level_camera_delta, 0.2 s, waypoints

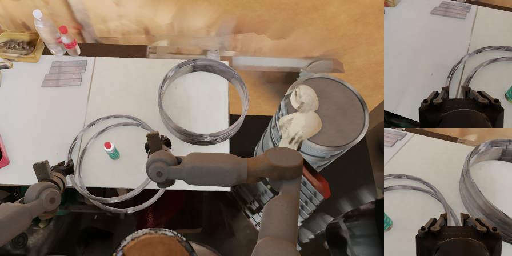R -111 1156 472, -12 76 64, 97 -6 25, 27. L -447 1183 383, -11 76 64, 97 -7 25, 27. Camera 1259, 2 91 40, 100 -2 0

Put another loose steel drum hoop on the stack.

R488515491499500499501 L484514491500499500501
